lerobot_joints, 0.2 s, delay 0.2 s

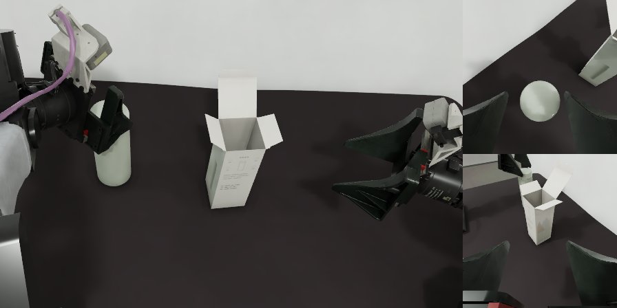R joints 23 44 18 22 -38 -2, 217 -102 208, 47 88 -5, 88 -47 -1, 87. L joints 11 72 43 -3 52 27, 344 252 179, 66 -67 -34, -71 -70 -2, 86. Camera -119 194 687, 58 -20 -79, -11 -98 17
{"right_j1.pos": 23.4, "right_j2.pos": 43.7, "right_j3.pos": 18.4, "right_j4.pos": 21.8, "right_j5.pos": -38.4, "right_j6.pos": -1.6, "right_grip.pos": 100, "left_j1.pos": 11.1, "left_j2.pos": 72.0, "left_j3.pos": 42.9, "left_j4.pos": -3.4, "left_j5.pos": 51.5, "left_j6.pos": 27.4, "left_grip.pos": 99}

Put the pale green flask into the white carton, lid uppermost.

{"right_j1.pos": 23.4, "right_j2.pos": 43.7, "right_j3.pos": 18.4, "right_j4.pos": 21.8, "right_j5.pos": -38.4, "right_j6.pos": -1.6, "right_grip.pos": 100, "left_j1.pos": 10.0, "left_j2.pos": 72.7, "left_j3.pos": 41.4, "left_j4.pos": -2.9, "left_j5.pos": 50.0, "left_j6.pos": 26.4, "left_grip.pos": 100}
